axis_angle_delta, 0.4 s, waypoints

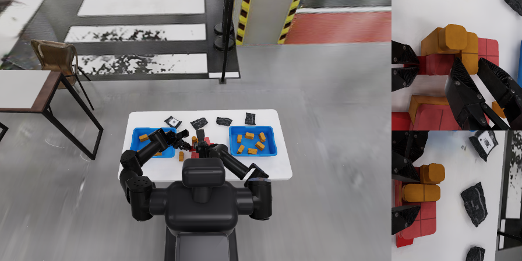R 509 1 94, 64 9 -76, 14 -99 0, 37. L 504 77 38, 9 -56 -82, -99 -14 -1, 4. Camera -197 2 1437, 52 2 -86, 0 -100 -2

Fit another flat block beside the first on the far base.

right position: 0.1 -0.2 1.5; rotation: 0.29 -0.91 -0.29 0.4; gripper: 3.9
left position: -0.2 0.4 -0.4; rotation: 0.70 0.64 0.33 0.9; gripper: 0.3
